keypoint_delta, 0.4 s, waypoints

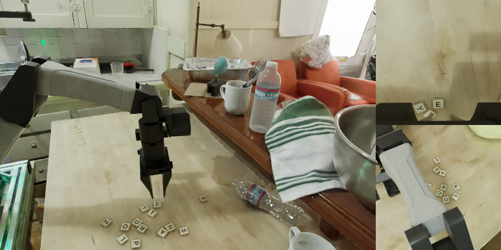R -62 440 454, 5 100 1, 98 -5 18, 27. Camera 482, 2 46 89, 100 -4 0

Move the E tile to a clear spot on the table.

R505531500480497494489504496
